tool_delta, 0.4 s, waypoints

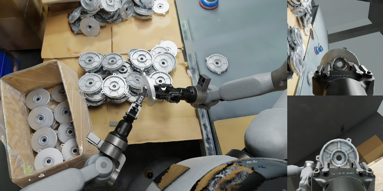R 24 677 299, -89 -44 -11, -36 53 77, 49. L -1 668 288, 46 0 89, 21 -97 -11, 42. Camera 983, 0 92 38, 100 0 0

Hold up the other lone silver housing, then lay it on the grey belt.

R500500500500500500456 L500500500500500500512
